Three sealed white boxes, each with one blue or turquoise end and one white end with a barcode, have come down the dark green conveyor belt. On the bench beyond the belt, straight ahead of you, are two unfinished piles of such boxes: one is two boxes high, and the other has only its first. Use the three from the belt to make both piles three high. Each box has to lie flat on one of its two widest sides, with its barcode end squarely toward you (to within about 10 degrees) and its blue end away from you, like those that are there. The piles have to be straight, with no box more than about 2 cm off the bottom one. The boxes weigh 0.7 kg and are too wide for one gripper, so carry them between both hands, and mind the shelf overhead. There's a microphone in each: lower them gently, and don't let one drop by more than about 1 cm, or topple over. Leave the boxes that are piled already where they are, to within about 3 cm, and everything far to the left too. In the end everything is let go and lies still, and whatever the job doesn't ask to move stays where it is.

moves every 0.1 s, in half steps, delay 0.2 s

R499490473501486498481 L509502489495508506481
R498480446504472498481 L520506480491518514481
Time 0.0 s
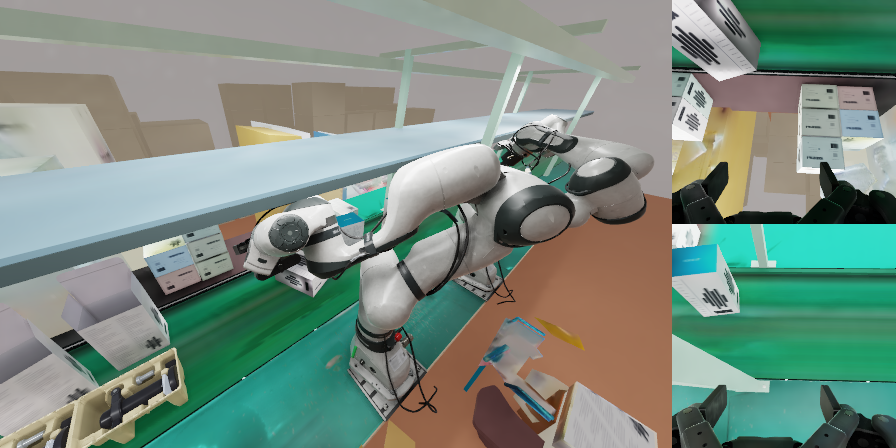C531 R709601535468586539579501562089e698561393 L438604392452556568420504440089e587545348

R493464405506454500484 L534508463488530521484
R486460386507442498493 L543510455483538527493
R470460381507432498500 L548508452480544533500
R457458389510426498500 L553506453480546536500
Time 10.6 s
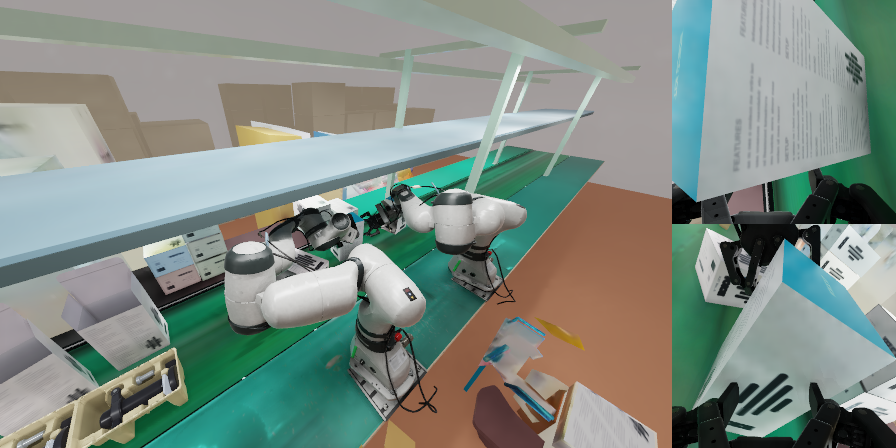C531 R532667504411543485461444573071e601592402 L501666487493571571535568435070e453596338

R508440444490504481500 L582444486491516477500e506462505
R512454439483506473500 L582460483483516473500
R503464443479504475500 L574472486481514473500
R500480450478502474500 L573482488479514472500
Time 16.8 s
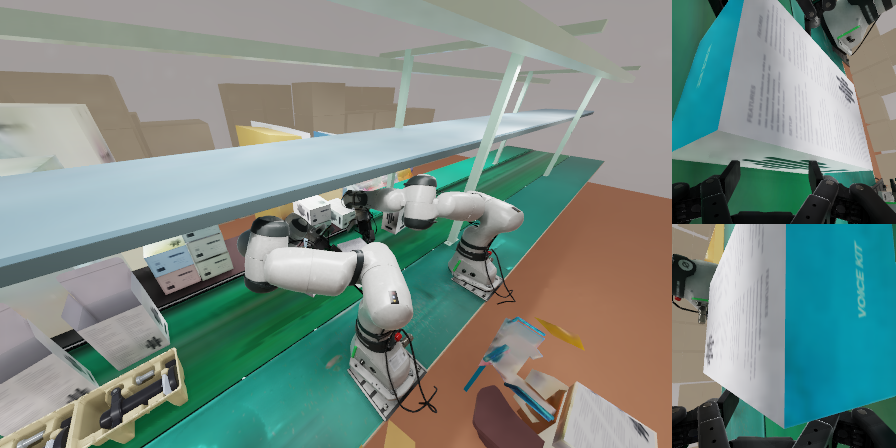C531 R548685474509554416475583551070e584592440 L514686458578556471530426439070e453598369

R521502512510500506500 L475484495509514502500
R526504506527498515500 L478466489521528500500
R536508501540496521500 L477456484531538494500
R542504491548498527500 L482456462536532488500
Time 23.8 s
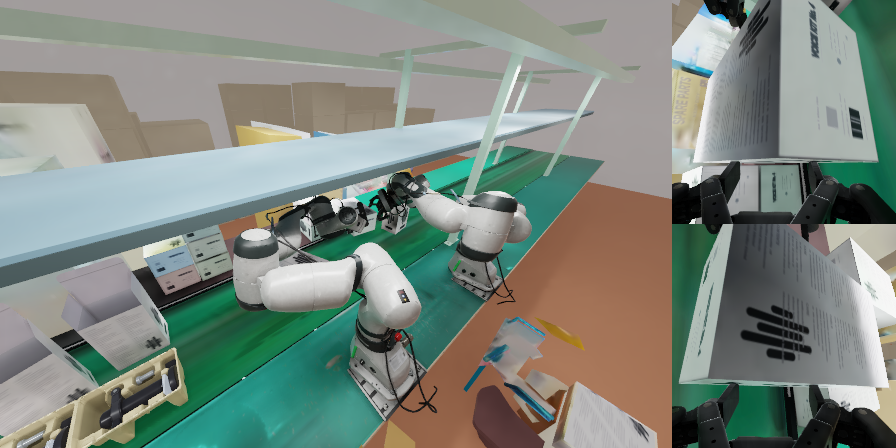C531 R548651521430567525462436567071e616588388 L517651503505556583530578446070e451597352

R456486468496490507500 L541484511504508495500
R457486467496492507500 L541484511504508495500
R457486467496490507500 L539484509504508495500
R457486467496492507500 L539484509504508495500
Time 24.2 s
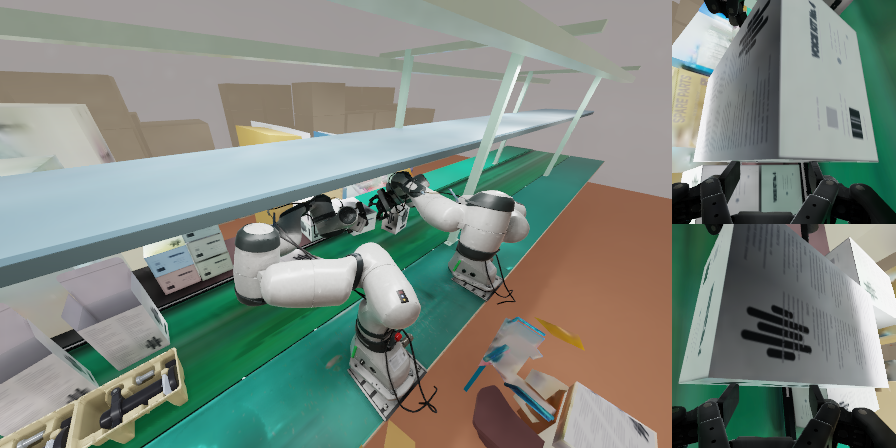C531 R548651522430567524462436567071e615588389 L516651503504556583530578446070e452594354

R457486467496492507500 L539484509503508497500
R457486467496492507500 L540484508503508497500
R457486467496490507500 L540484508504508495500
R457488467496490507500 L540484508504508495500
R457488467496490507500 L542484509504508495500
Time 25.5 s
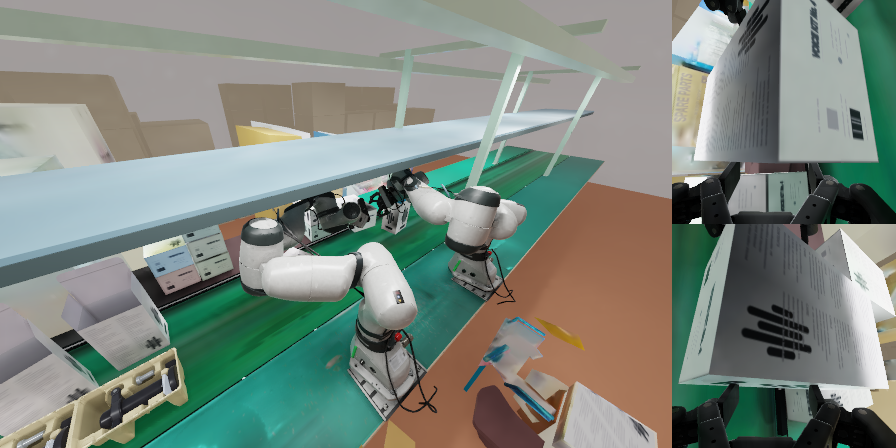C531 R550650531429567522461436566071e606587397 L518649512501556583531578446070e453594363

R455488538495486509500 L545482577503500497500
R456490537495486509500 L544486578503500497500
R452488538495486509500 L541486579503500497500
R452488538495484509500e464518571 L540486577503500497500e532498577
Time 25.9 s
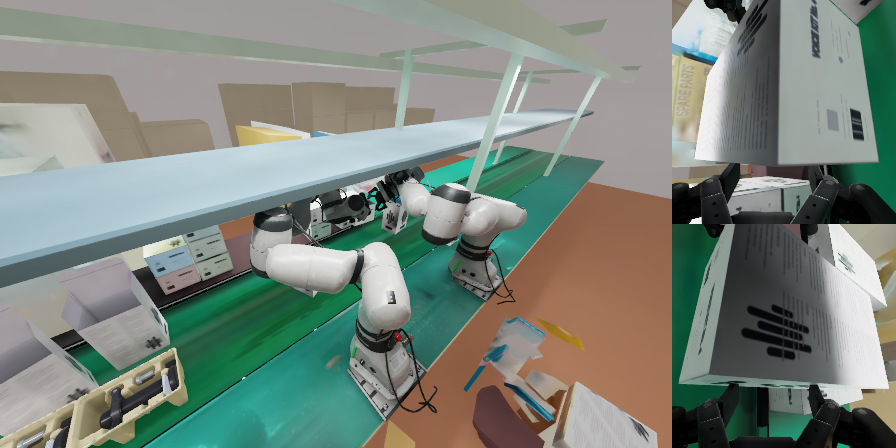C531 R549649548428567519458436565071e593591415 L519649527494557582533579448070e457593378

R454492537494484508500e469528568 L540488577501500496500e536496575
R448494537495486506500 L535488576503500497500
R445494538496486507500 L531488578501500498500
R443490533496486507500 L530488577503500497500
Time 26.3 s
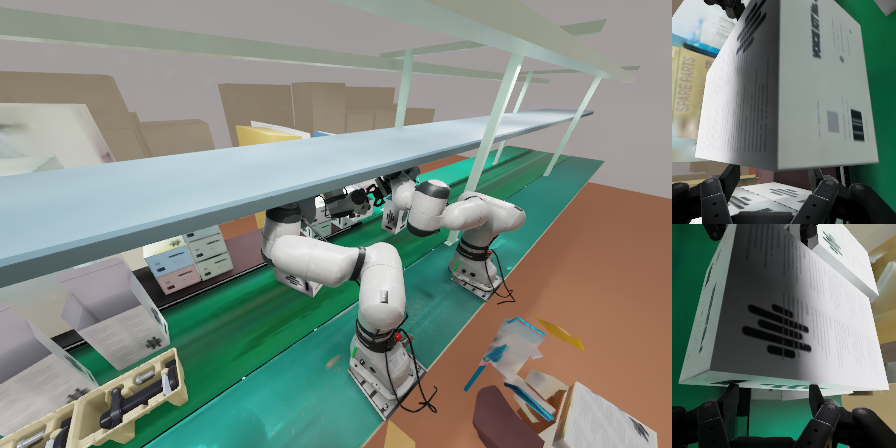C531 R548649560427566515456437564071e586593430 L519649539491558581535578449070e461593388

R439492532495486509500 L525490576503500497500
R433492533496486507500e493512562 L520492576
R429494529496486507500e495516556 L515492573504502495500
R420494524495488506500 L506492568502502494500e534512547
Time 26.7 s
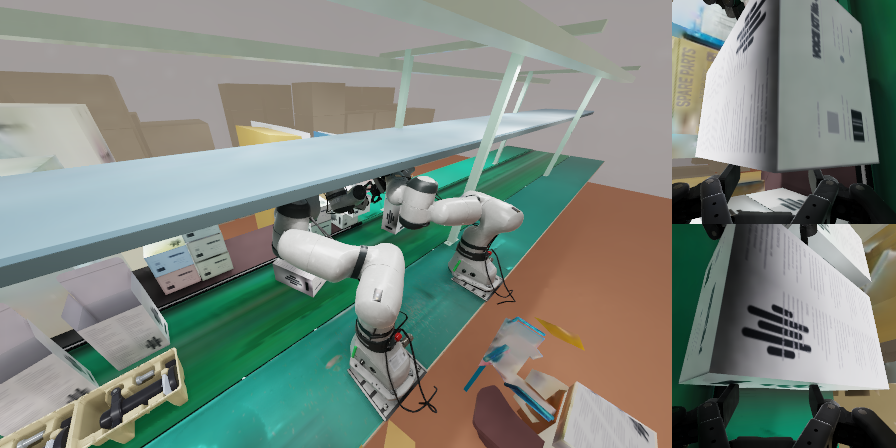C531 R545650574426566513454437562071e583595445 L516650551486558580536579450070e466595398

R415494520496488507500 L501490564e533510541
R412490515496488507500 L498486561504504495500
R430490496496490507500 L515486544504504495500
R436494486496490507500 L520490532504506495500
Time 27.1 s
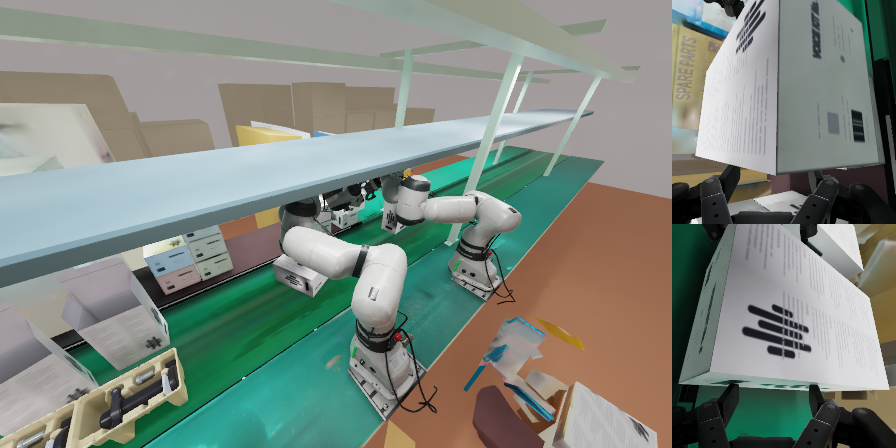C531 R537651585426566510452437561071e583598457 L509651562484558580538578451070e470597404

R434490482496492507500 L518486528504506495500
R426488482496490507500 L510486529504506495500
R434490482495490506500 L518488528504506495500
R450490476496492507500e502482501 L530486523504506495500
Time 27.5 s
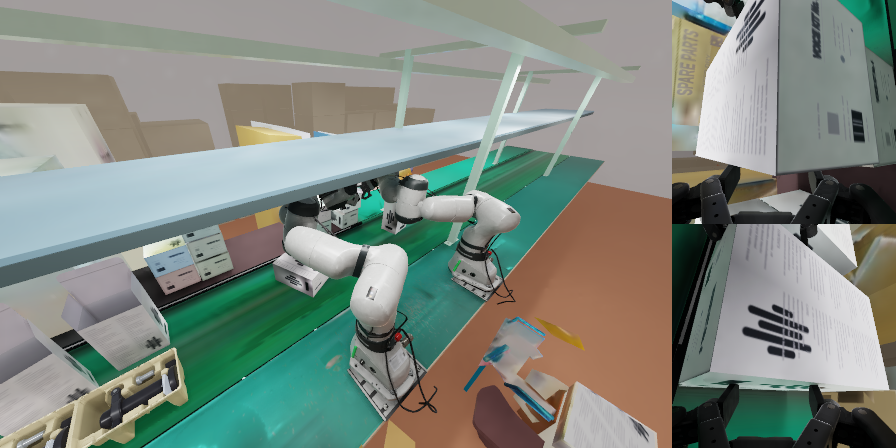C531 R530652589426566510451437561071e583599462 L502652566482558580538578451070e472599406

R458492473496492507500e501482493 L537490518504506495500
R460496467498492506500 L541494513504506495500
R460500467495492506500 L539498512502506494500e513498513
R460500467495492506500 L539498512502506494500e514498514
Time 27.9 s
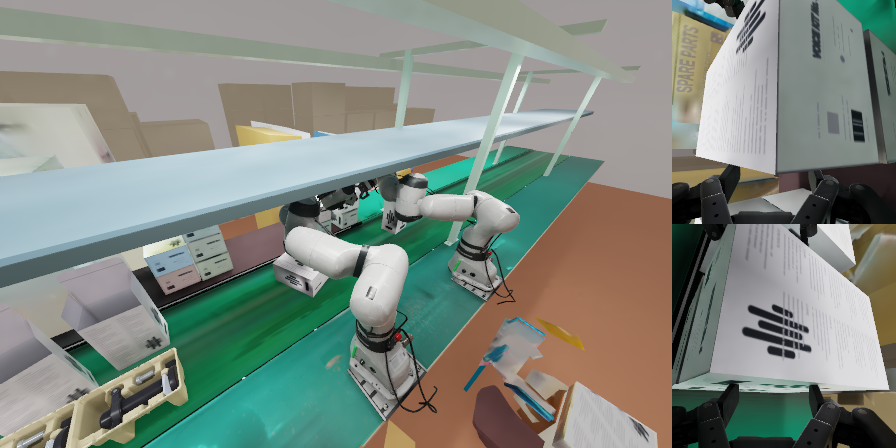C531 R529653591426566509451437561071e583599464 L501652567482558580538578451070e472600407

R460500467493492505500 L539498512501506493500
R460504467493492502500 L541500513501506493500
R460504467493492502500 L539502512501506493500
R462504468495492503500 L542498512500506494500
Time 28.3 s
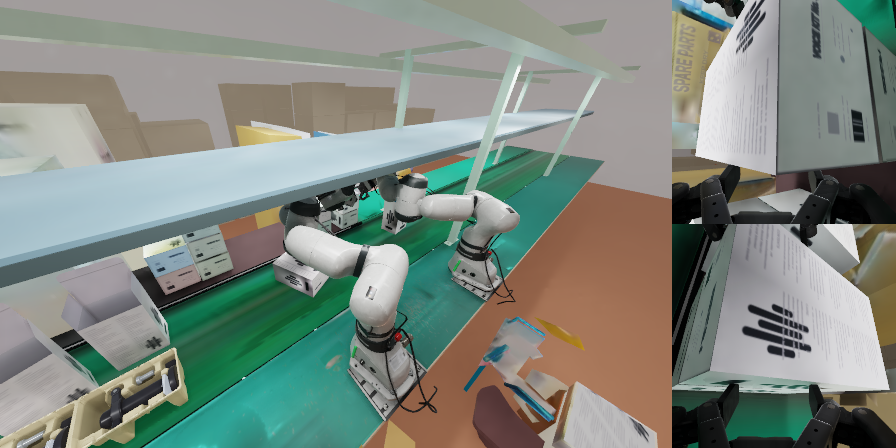C531 R529654590426567509451438561071e583599465 L501654567483559579539578451070e473600407

R463502466495492503500 L541496511500506494500
R463500466496492505500 L541496511500506494500
R460500467496494505500 L538496511502506494500
R460500467496494505500 L538496511502506494500
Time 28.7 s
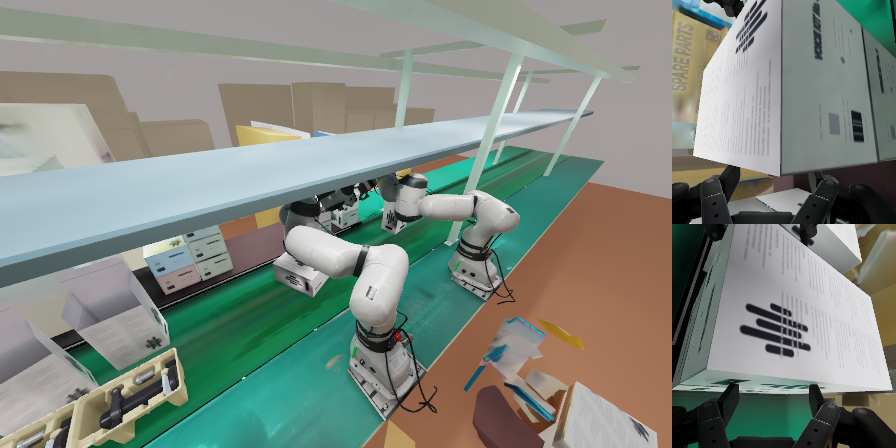C531 R529655590426567508450438561071e583599465 L501654567483560579539577450070e473600407

R460500467496494505500e499490492 L538496511502506494500
R462500468495492506500e501490493 L538494511501506496500
R462498468493492505500 L538494511501506496500
R462498468495492503500 L538494511501506496500
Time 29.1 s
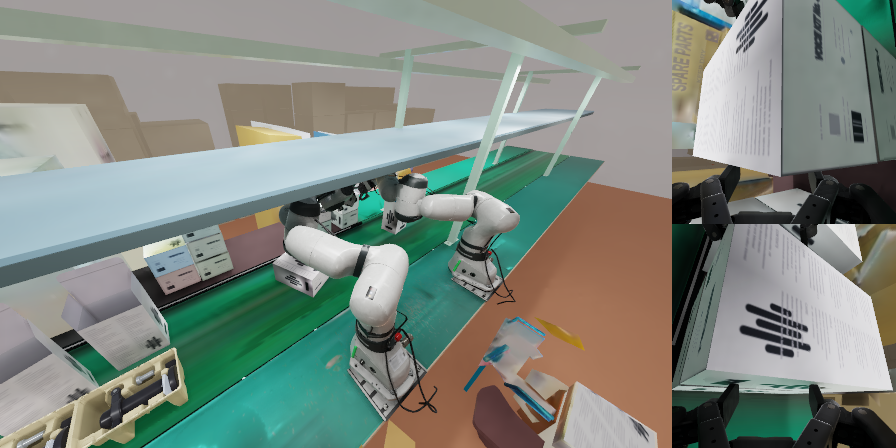C531 R529655590426567508451438561071e583599465 L501655567483559579539577450070e472600407

R462498468496492505500 L538494511502506494500
R462498468496492505500 L538494511502506494500
R462498468496494505500 L538494511502506494500
R462498468496494505500 L538494511501506496500
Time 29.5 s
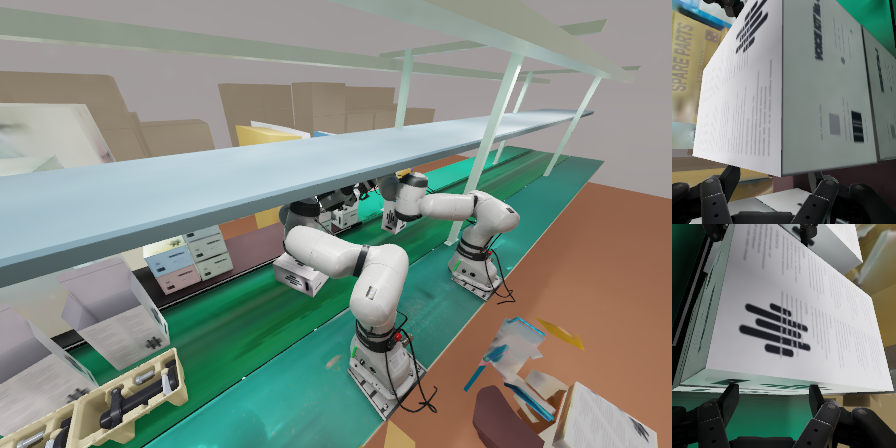C531 R529655590426567508450439562071e584598465 L501655567484559579539577450070e472600407

R462498468496494505500 L538494511501506496500
R462498468496492505500 L538494511501506496500
R462498468496492505500 L538494511501506496500
R462498468496492505500 L538494511502506494500
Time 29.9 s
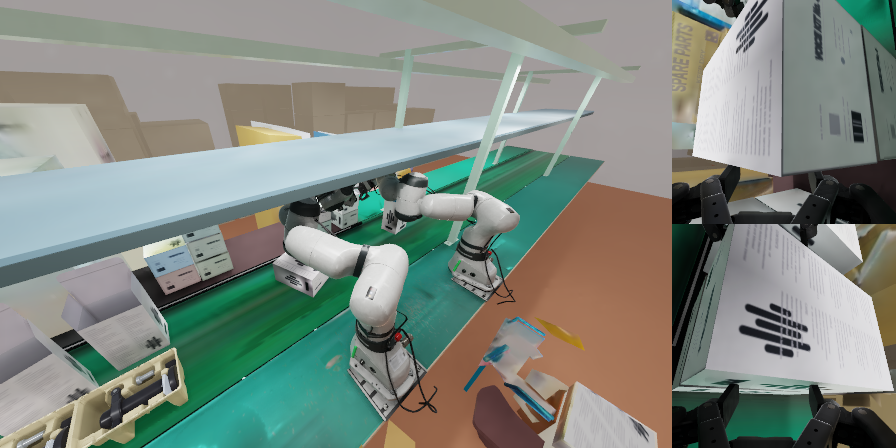C531 R529655590426567508451439562071e584598465 L501655567484560579539577450070e472600407

R469498474496494505500 L532494509501504496500
R474498478496494505500 L526496506
R479498482497496503500 L522496505
R482498485 L519496503
R486498488 L514496502500502497500
R492498491499498504500 L508496499
R495498493 L507496498
R495498493 L507496498
R494498495 L506498500
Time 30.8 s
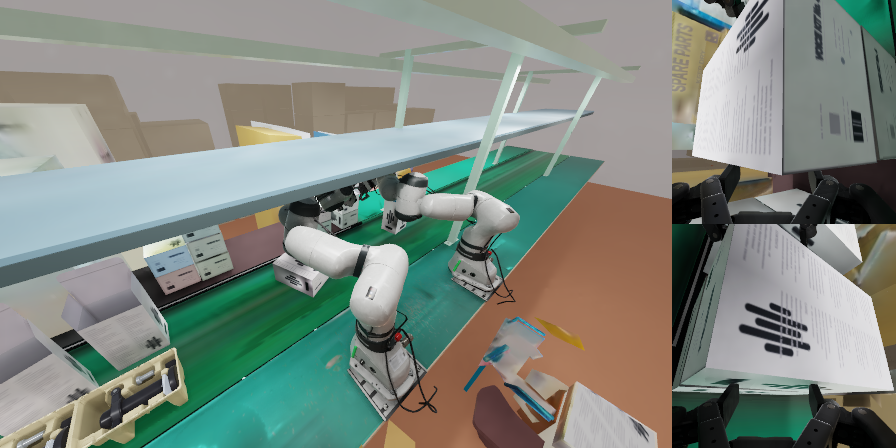C531 R529655590426567508451439562070e584598465 L501655566484560579540577450070e472600406

R494498495 L506498500
R494498495 L506498500
R494498495 L506498500
R494498495 L506498500
R494498495 L506498500
R494498495 L504498501
R506498505 L497498495
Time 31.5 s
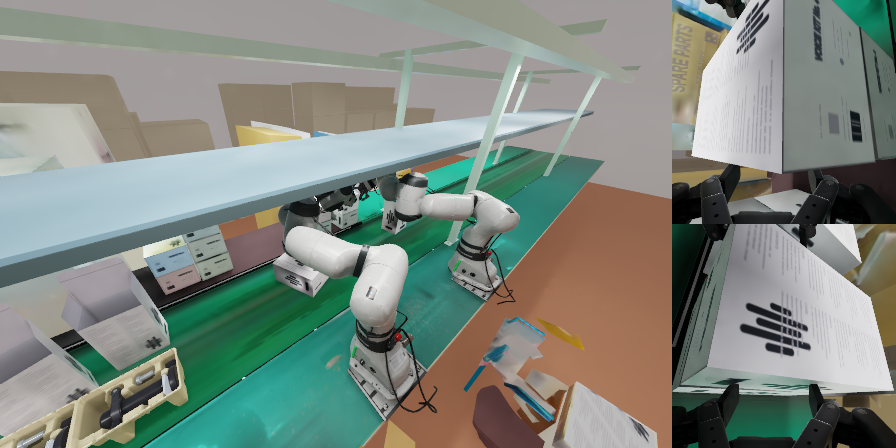C531 R529655590426567507451438562070e584598466 L501655566485560579540577449070e472600406

R520498514 L491498489
R528502507 L497496479
R529502493 L500496472
R539512454 L528492448
R555518428 L545488428
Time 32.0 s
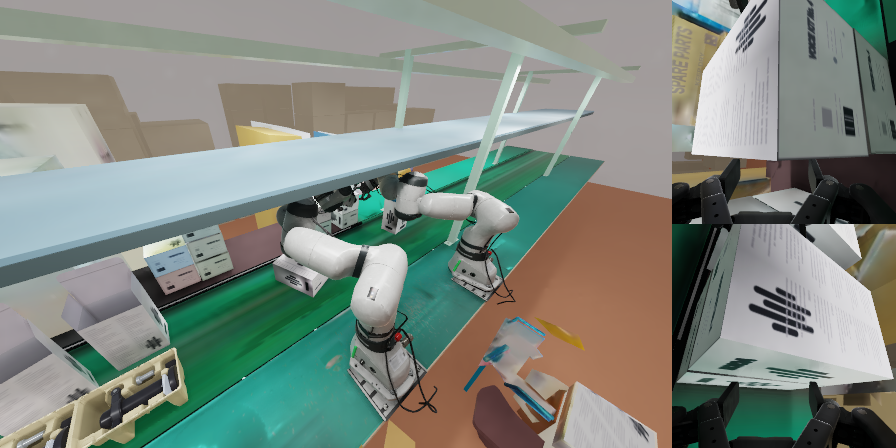C531 R533656591425566506451439562070e584598465 L502654563487560579540576449070e470598403

R563512425501504498500 L550490422501496496500
R557500438503504497500 L538492433498494490500
R540470468506510492500e499504442 L513508459495494472500
R533452489507514488500e501506446 L498518475491492458500
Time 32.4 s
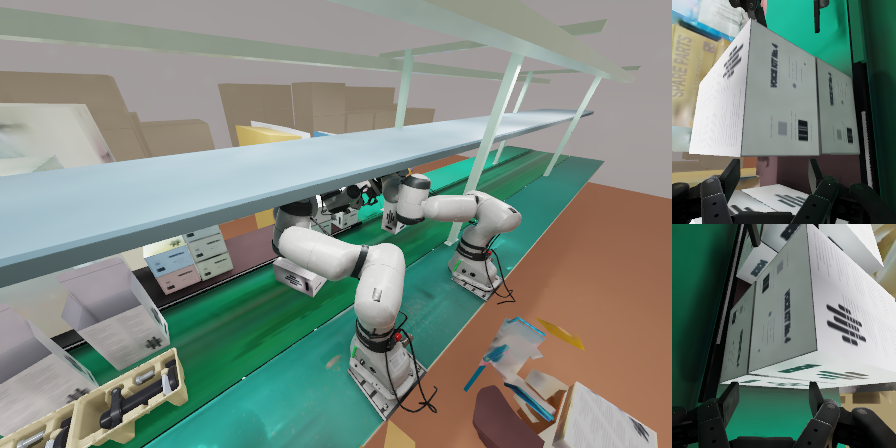C531 R543659579426567508451439562070e583597455 L512652551488560579542575449070e466594397

R517442489508518484500 L482520469490492447500
R511450475508518481500 L480520449488494446500
R501458459511520481500 L477508415487494444500e460506417
R492466444511520481500e525486396 L471500395485494443500e461492397
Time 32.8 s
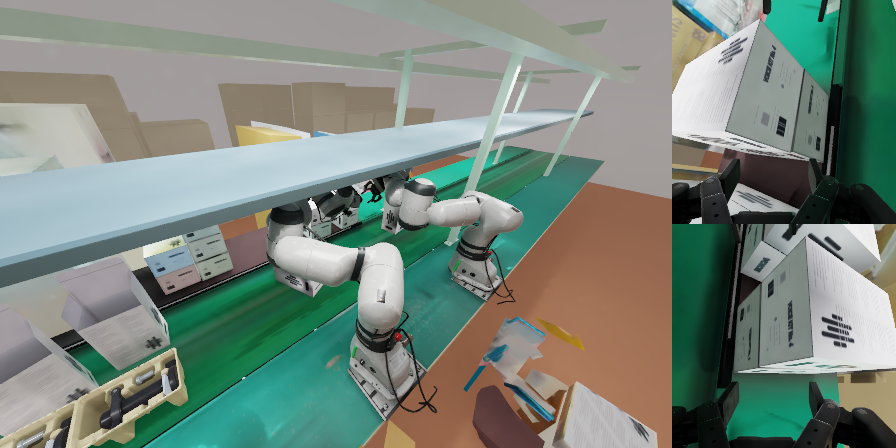C531 R549650575434573518452441564070e583597442 L513655543504567574566554448070e461598389

R480480434510518482500e533476395 L463496375486496449500
R474484428507516485500 L463496370486496454500
R470494430505512488500 L465496367488498461500e479498363
R467504431507510488500e539494426 L466490370489498467500e493488361
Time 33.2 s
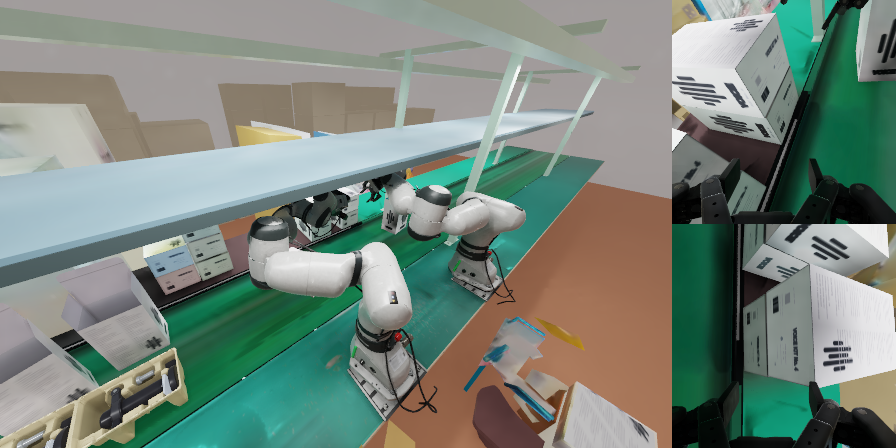C531 R545644563447579531453442567070e588596423 L507655522527567569583519448070e453600368

R461510428508506491500e543480429 L463490370489498475500
R456508422505504494500 L463490370490500478500
R458514423504502495500 L461492369491500482500e531498357
R457522427505502494500e538500451 L459492369492500485500e546490358
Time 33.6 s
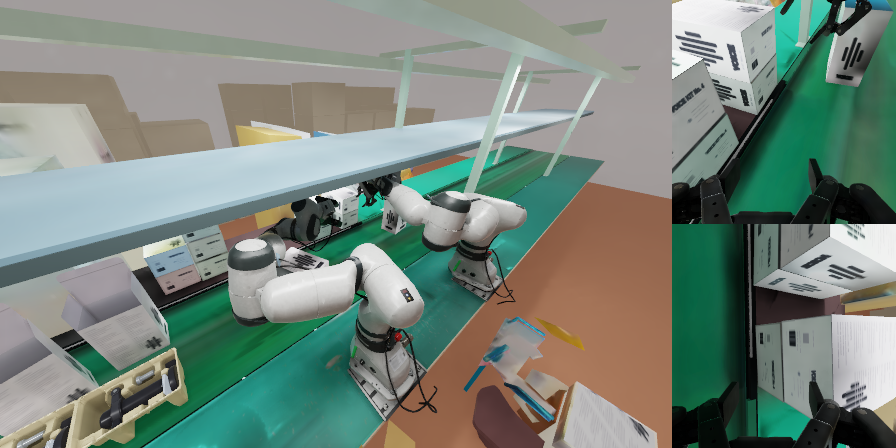C531 R537645547455581537452443567070e596596407 L501653496541565564586496449070e453600340

R449526424505500497500e541488454 L459494369492498491500
R444522417506498500500 L459492372492500494500
R443526418504496501500 L453496372494498498500e583486376
R443536418506496500500e533504467 L454498371493500499500e594474388
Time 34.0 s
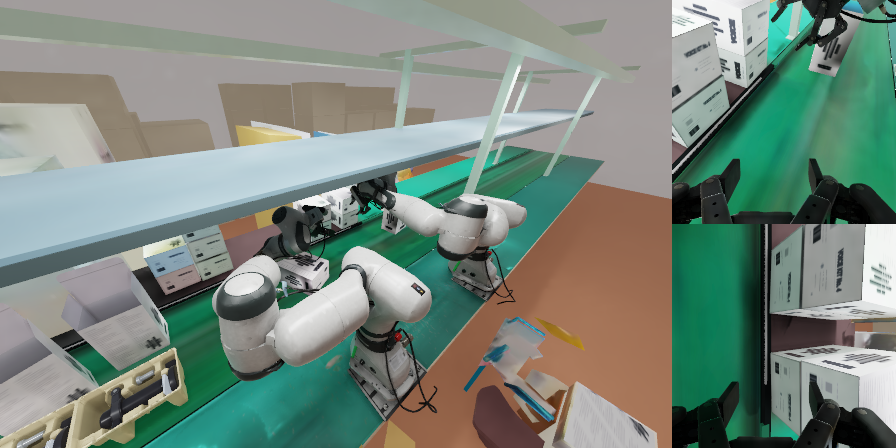C531 R525650528456581538450443565070e606596396 L491651466547564561586485450070e465599309

R434538414505494504500e530496473 L452504374492498506500
R432536409505490507500 L451506375494500510500
R431540408505486509500 L448514381497498516500
R427548410505486509500e518516484 L449516384497498519500e618474434
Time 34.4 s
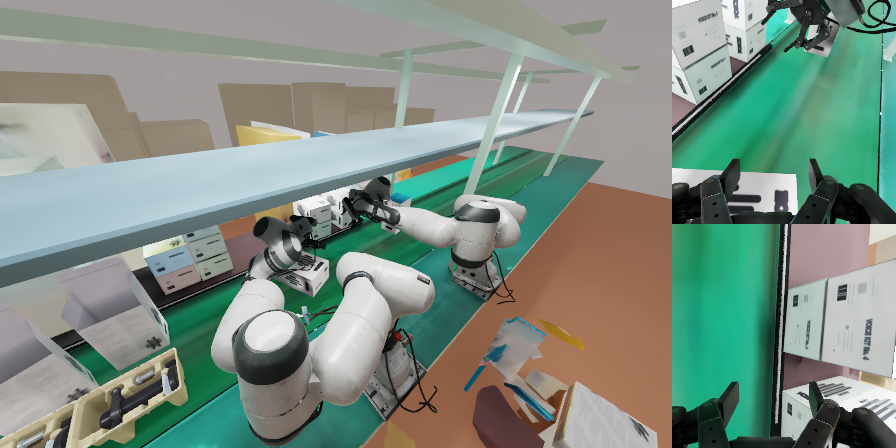C531 R514657511454580539447440561070e612597390 L482652444544567559586485452070e481596290

R425552409505484512500e511510491 L444526396495496527500e609464451
R421548410506480515500 L445536404494496532500
R437538432504482514500 L455536436497496529500
R453534450504486511500e496514502 L465534458501496524500
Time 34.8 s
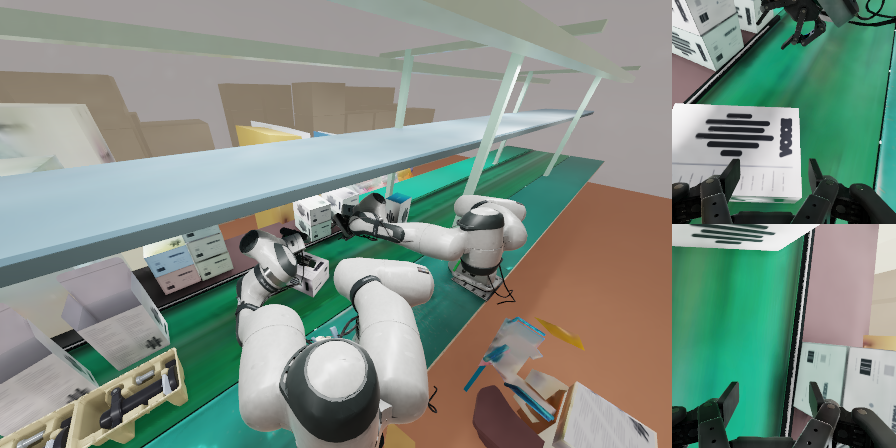C531 R496668489443574534445434551070e616601386 L469657419529576558588502453070e505592277

R477516478502492507500e493496505 L482520485500498513500
R491498495 L493508496
R501494508
L494502498
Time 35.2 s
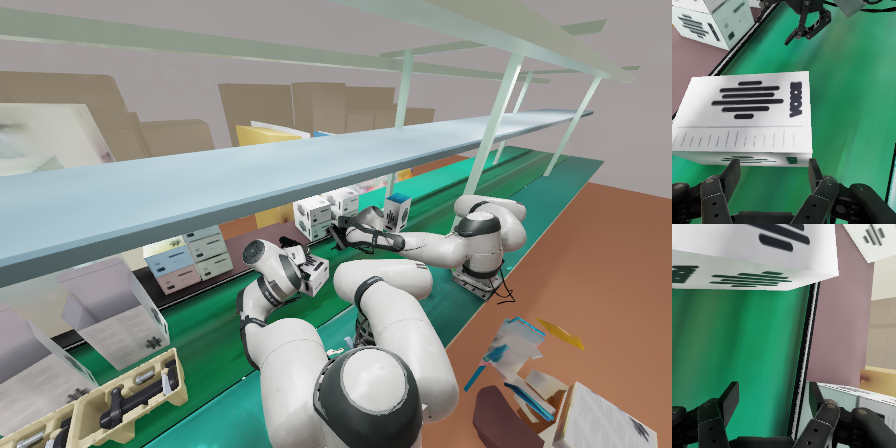C531 R491673482437571531445430546070e616603386 L466661414520578559588511455070e514591274

L494502495
L498502496
hold
hold
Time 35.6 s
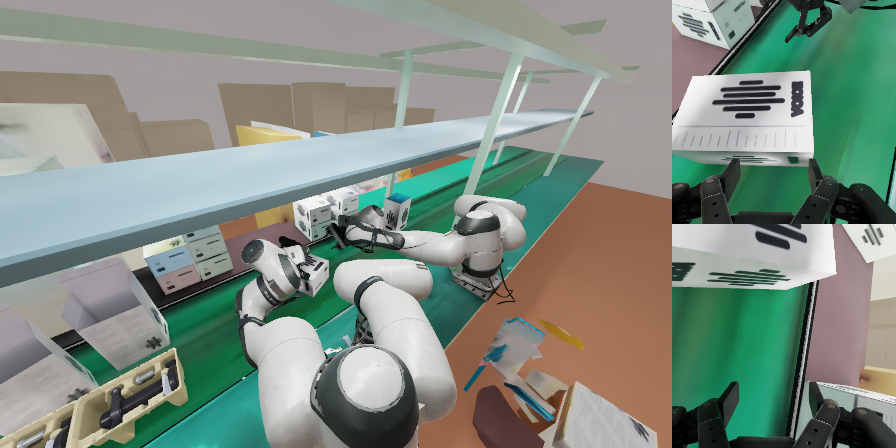C531 R491673482437571531445431546070e615603386 L465661414520579558589511455070e513591274

hold
R486510486502496504500 L490512494501498511500
R473520470502490507500 L480526486502498523500
R453538450503484513500e493526505 L466554487503494537500
R444546443504480517500e488534508 L460570495504494545500
R438546446505476519500 L456582521504494545500
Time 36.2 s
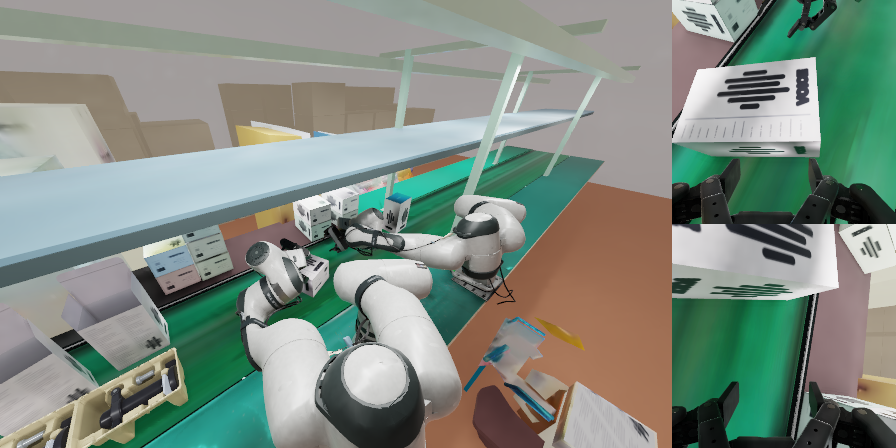C531 R487675478433569528445428543070e615606386 L462665412511580558587521456070e514590274

R444544458505476519500 L461586543502496541500
R461542472501478517500e491552514 L463586560503498534500
R467530475503480515500e491532514 L467584564504498532500e418624517
R474508475499488510500 L489556551503498518500
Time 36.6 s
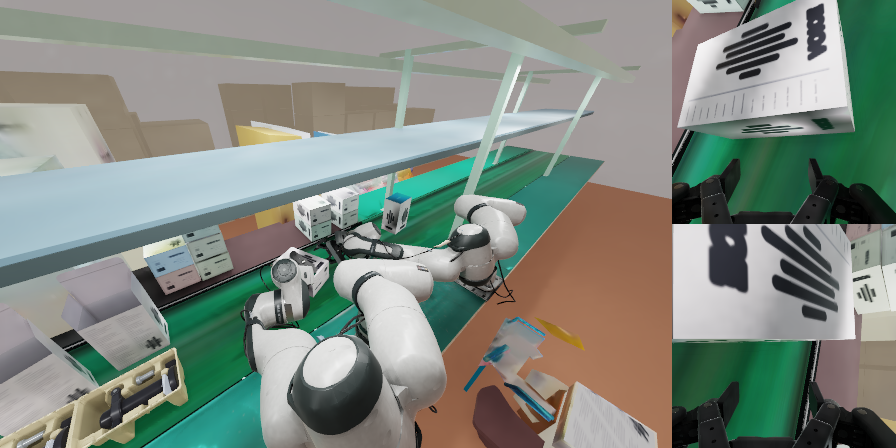C531 R477685467421559518448421532070e614615388 L454680415485579559578546458070e507592276

R478502476499494504500 L503524534502498507500
R488504480 L506496515
R493502486 L505498512e477482512
R495502493e493488502 L507502511e473478514
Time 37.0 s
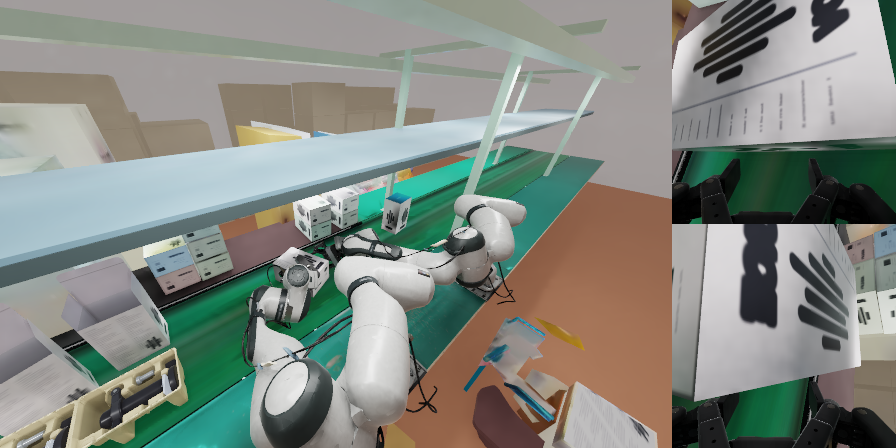C531 R472688462417554512451417527070e613619389 L452689424476576560573555459070e496607279

R495500496e493486502 L504502511
R497500497 L499500507
hold
hold
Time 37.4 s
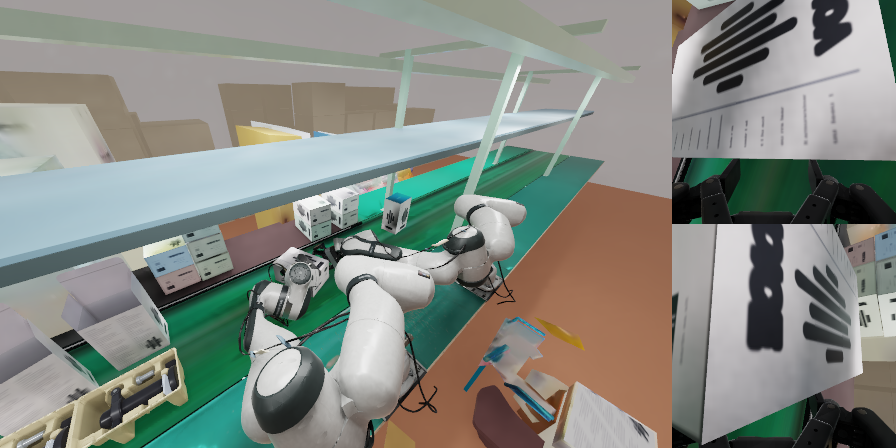C531 R471688461417554512451417527070e613618389 L453689426476576560573555459070e493604281

hold
L503502503
hold
hold
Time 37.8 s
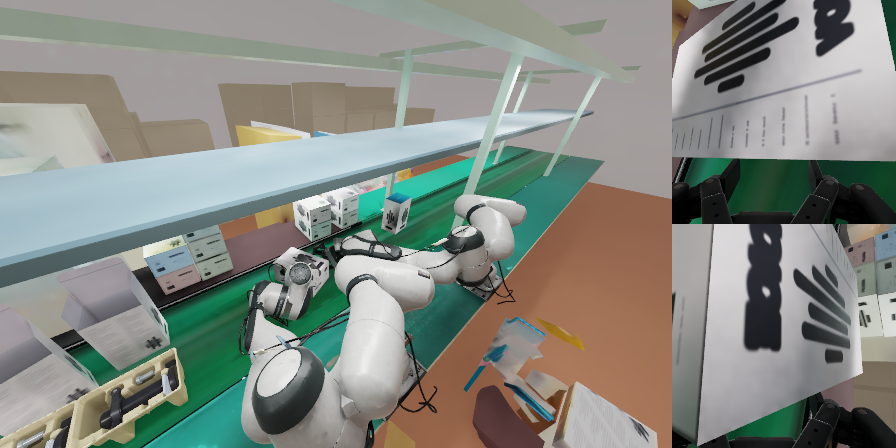C531 R471688461417554512451417527070e613618389 L453689426476576560573555460070e493604281

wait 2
R491498482499498502500 L510498513501502498500
R481498461497496500500 L521494531504504498500
R481498458 L523496535
R477498450496494502500 L530496538504504495500e462494523
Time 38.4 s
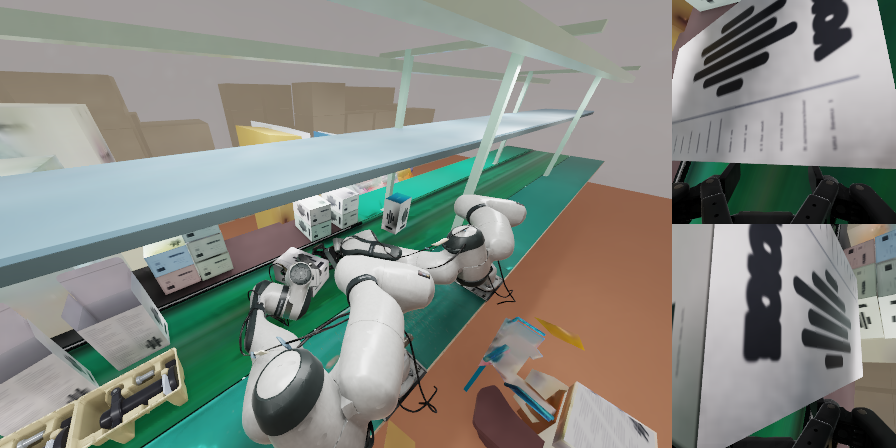C531 R471688460417554512451417527070e612618389 L453689427476576561573555460070e493605281

R477480447495492503500 L530476538505504497500e464472522
R475460445495490503500 L532456537507506498500
R474420450495490503500 L529416540508506496500
R474396450493490505500 L532390537509508495500
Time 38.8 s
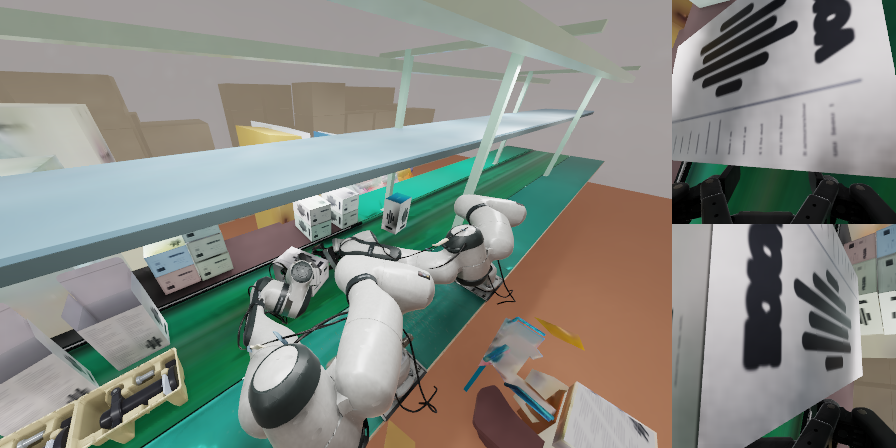C531 R470686461417554515451417527070e612615389 L452687428474576559572556460070e492601282

R472388456492490504500 L529380540508508494500
R470396462492490504500 L527388546508510494500e494414523
R465400476493488502500 L521394559509510492500e481426531
R462402484493488502500 L517396567511510491500
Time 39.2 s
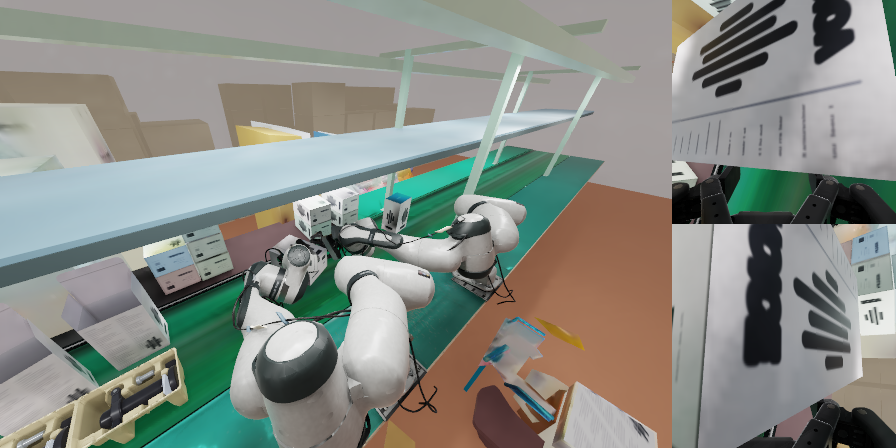C531 R468666463417553515451417527070e611604390 L450667430475575561572557460070e493588283

R460408495493488502500e487470515 L517402577511512491500
R459412499493490502500e485478518 L514406582512512489500
R461432494493490502500 L518428578511512491500
R465448486493490502500 L522444573509510492500
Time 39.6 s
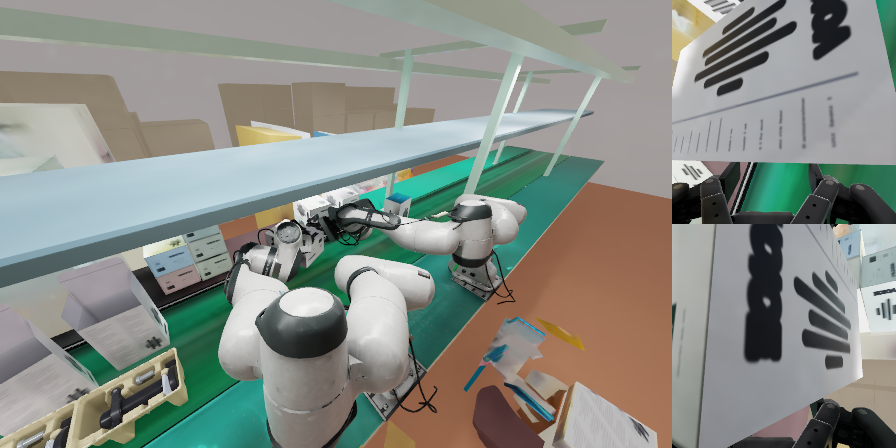C531 R464648471416553512451417527070e608596393 L446649439479573565572556460070e490579288

R471474466492490504500 L530468551508508494500
R477486450495490503500 L534480537507508495500
R479492438495490503500 L538488526507508495500
R479492441495490503500 L537488528507508495500
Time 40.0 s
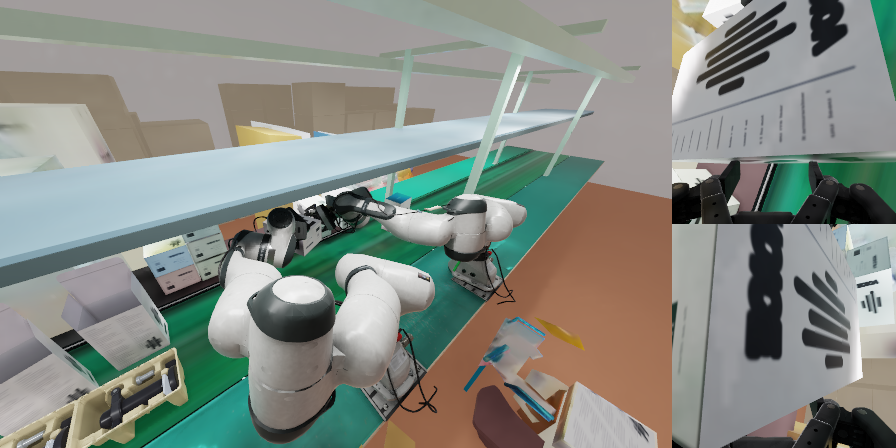C531 R462642477416554512451417527070e606594396 L444643444481573566573556460070e486578291

R480492446495490503500 L538486532507506495500
R480492446495490503500 L540486533507506495500
R480492446495490503500 L538486532507506495500
R480492446495490503500 L538486532507506495500
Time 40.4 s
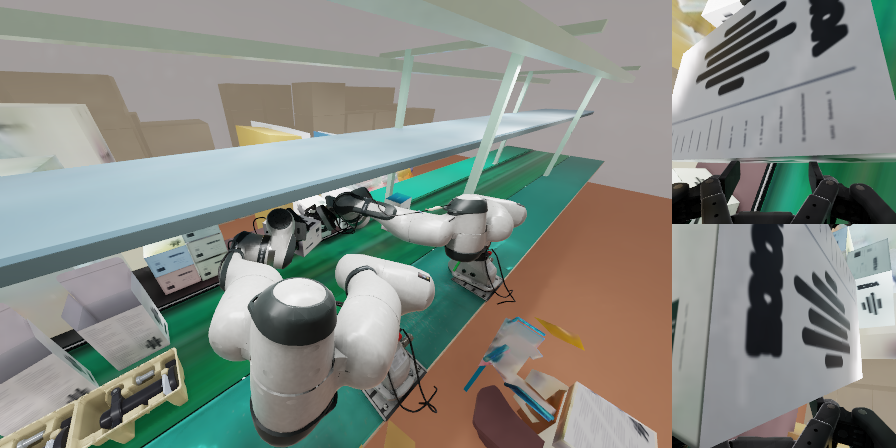C531 R462642476416554512451417527070e606594396 L444644444481572566572556460070e487579290

R478492445495490503500 L538486532507506495500
R480492446495490503500 L538486532507506495500
R478492445495490503500 L538486532507506495500
R478492445495490503500 L538486532507506495500
R478478461492490504500 L538472548508508494500
R480464478492488504500 L540456562509508492500
R475444508490486502500 L535438595513512490500
R470436527490484502500 L530432614515514489500
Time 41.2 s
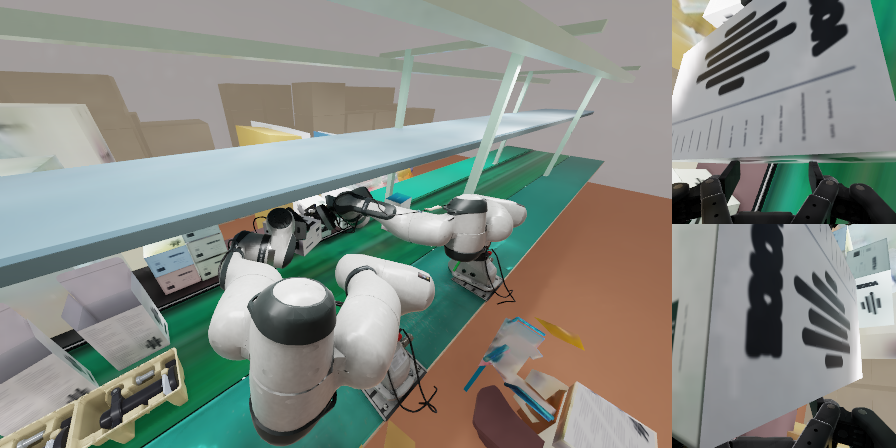C531 R462640479416553511451417527070e604593398 L445641446482572567573556460070e484579293

R473446527492486504500e472496537 L529442615515516489500
R476460516491488505500e478510526 L534456606513514490500
R480470499493490505500 L539466590512514492500
R484472500493490505500 L544468591513516490500
